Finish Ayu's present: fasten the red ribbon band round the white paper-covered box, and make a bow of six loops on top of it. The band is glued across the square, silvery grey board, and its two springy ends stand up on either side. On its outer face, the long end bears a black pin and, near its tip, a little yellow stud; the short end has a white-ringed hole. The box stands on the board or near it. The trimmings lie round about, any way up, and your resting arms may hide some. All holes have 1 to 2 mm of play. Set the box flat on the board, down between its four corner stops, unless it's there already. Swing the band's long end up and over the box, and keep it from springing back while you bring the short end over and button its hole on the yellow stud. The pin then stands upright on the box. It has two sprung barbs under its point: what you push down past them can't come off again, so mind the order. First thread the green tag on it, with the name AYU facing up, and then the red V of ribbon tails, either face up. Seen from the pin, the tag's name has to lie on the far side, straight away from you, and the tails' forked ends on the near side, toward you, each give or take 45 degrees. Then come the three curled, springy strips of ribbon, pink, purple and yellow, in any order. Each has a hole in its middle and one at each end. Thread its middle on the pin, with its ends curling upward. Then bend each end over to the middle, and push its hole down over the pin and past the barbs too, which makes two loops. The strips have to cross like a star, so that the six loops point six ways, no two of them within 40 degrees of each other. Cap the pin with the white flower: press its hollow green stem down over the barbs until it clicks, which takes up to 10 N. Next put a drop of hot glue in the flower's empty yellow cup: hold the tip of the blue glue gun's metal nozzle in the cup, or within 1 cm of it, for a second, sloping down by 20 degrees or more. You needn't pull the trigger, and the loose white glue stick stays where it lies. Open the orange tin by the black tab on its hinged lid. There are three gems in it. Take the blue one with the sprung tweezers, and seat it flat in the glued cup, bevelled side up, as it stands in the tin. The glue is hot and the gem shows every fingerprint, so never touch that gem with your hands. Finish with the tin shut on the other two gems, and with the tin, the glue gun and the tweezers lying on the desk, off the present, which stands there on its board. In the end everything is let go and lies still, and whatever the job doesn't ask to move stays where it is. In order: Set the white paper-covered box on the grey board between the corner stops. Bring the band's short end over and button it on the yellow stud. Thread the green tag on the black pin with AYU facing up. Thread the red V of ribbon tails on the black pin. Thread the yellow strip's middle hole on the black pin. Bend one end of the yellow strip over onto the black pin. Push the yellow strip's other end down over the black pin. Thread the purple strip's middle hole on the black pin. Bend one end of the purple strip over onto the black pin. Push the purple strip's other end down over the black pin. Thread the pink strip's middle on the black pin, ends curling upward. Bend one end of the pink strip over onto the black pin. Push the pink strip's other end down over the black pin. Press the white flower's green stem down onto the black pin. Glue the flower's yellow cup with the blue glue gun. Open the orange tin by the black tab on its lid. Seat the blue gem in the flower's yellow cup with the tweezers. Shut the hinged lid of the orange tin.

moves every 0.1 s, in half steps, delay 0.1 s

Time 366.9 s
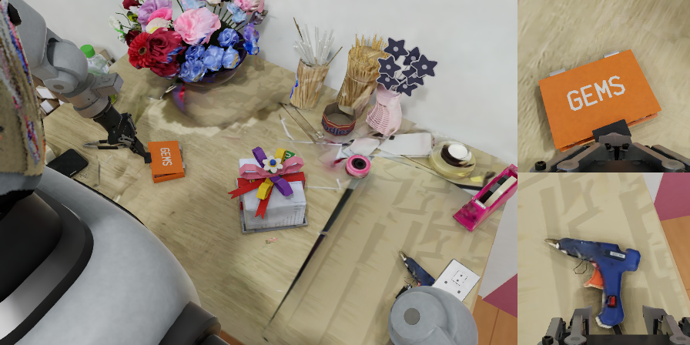C554 R574692307536587535571500430046e565595196 L426704406538592497491500400000e372551381

L496510500
L498508501501500497500
L499508503
L498506501
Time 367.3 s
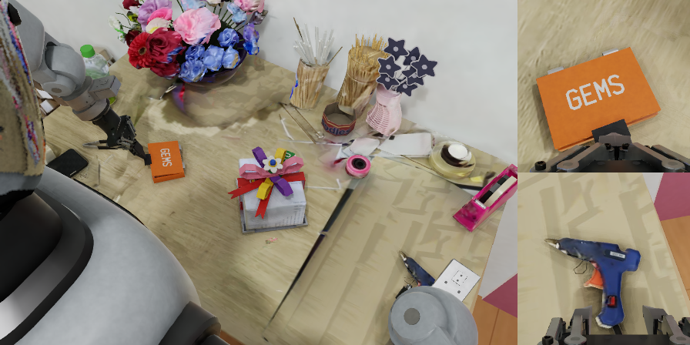C554 R574692307536587535571500430046e565595196 L425706406539592497491500400000e371553381

L499506503501500497500
L501508502500500496500
L498510501
L499508503501500497500
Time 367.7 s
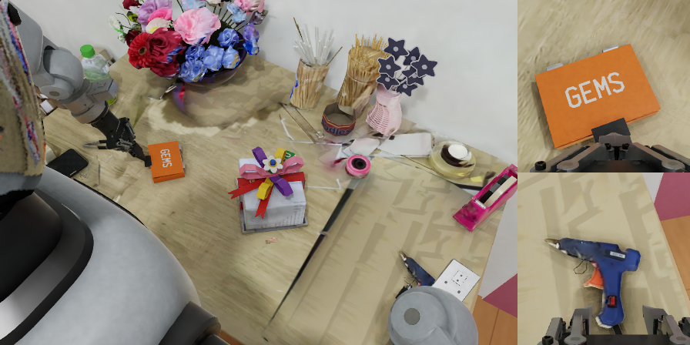C554 R574692307536587535571500430046e565595196 L425708406541591496492500400000e370555382

L499508503500500496500
L499506503
hold
hold
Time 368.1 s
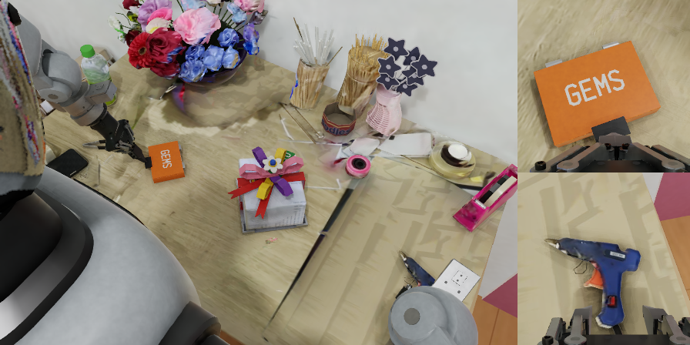C554 R574692307536587535571500430046e565595196 L425709406543590496492500400000e369556382

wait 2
L500502500
L500506500
L500504500
L497504499
L496504498
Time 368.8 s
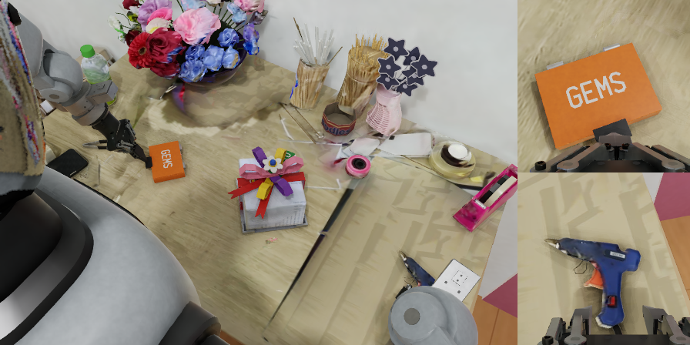C554 R574692307536587535571500430046e565595196 L425709406543590496491500400000e369555381

L496504498
L496504498
L496504498
L496504498
L496504498
L495480498500500500514
L495456498500500500509
L491432500500500500521
L487420498500498500515
L479414500501498502527
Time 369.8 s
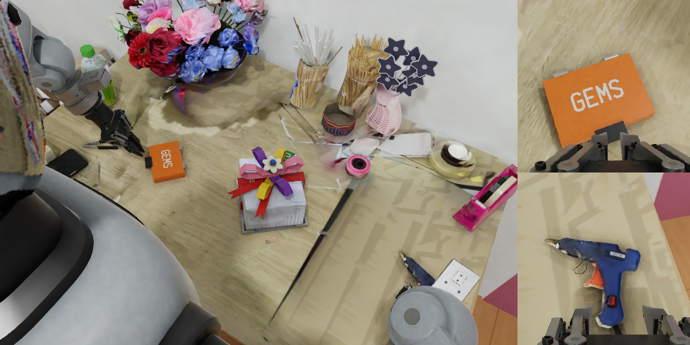C554 R574692307536587535571500430046e565595196 L423696407543590497492500400020e367548376

L476412498500500500520e474440441
L486448499500500500513e477468463
L495486498
L499502494
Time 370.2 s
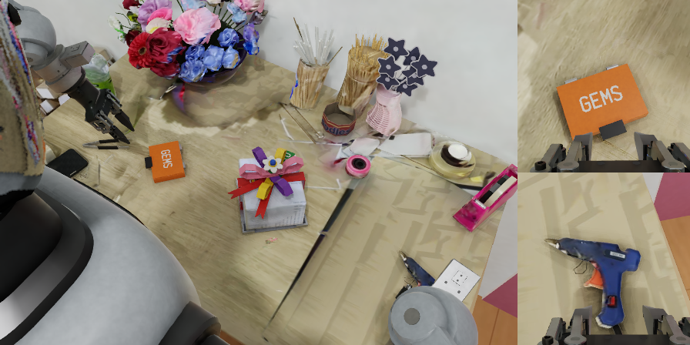C554 R574692307536587535571500430046e565595196 L421685407543590497492501400040e364539369

hold
hold
hold
hold
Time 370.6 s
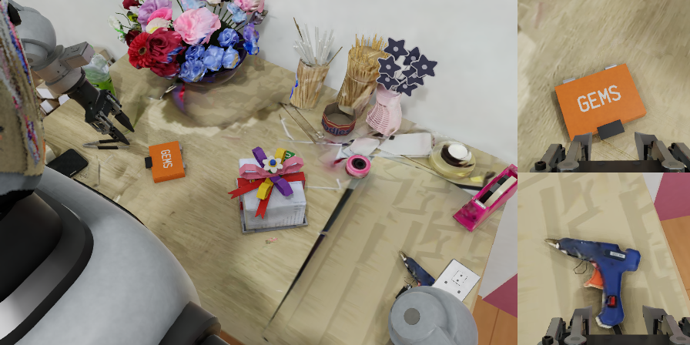C554 R574692307536587535571500430046e565595196 L421685407543590497492500400040e364539369

hold
hold
hold
hold
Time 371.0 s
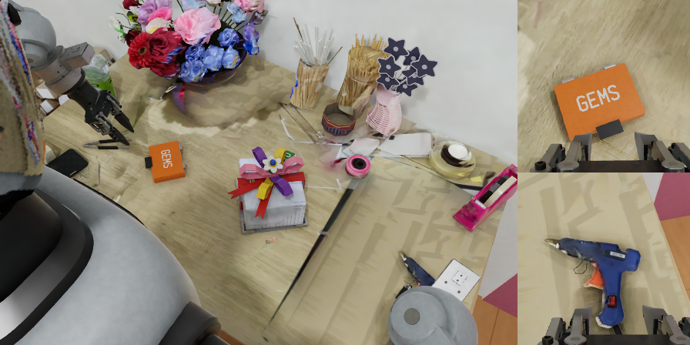C554 R574692307536587535571500430046e565595196 L421685407543590497492500400040e364539369

hold
hold
hold
hold
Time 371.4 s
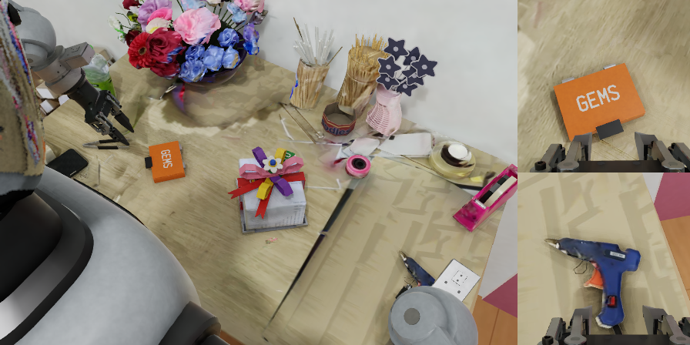C554 R574692307536587535571500430046e565595196 L420685407543590497492500400040e364539369

done
